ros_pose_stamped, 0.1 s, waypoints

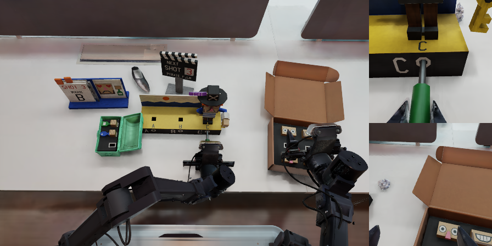R 309 -350 215, 93 8 -35, 8 -100 -2, 69. L 339 -97 31, 94 -3 -35, -3 -100 2, 16. Camera -2 -3 876, 46 -1 -89, 0 -100 1
right_pose: {position: {x: 0.3086, y: -0.3502, z: 0.2146}, orientation: {x: -0.820, y: -0.027, z: -0.570, w: 0.033}}
right_gripper: {position: 0.0689}
left_pose: {position: {x: 0.3387, y: -0.0974, z: 0.0311}, orientation: {x: 0.820, y: -0.006, z: 0.572, w: 0.016}}
left_gripper: {position: 0.0159}

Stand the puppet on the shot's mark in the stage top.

right_pose: {position: {x: 0.3286, y: -0.2802, z: 0.2046}, orientation: {x: -0.819, y: -0.018, z: -0.572, w: 0.032}}
right_gripper: {position: 0.0698}
left_pose: {position: {x: 0.2987, y: -0.0973, z: 0.0411}, orientation: {x: 0.820, y: -0.004, z: 0.572, w: 0.019}}
left_gripper: {position: 0.0136}
